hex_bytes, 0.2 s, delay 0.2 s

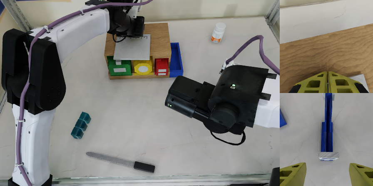R 191 451 262, 36 71 60, 87 -3 -49, 50. L -33 480 583, 28 74 61, 95 -14 -27, 0. Camera 619, -4 84 54, 100 5 0

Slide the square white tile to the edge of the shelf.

8008008008008008007417E78077E47FF80B808FFF
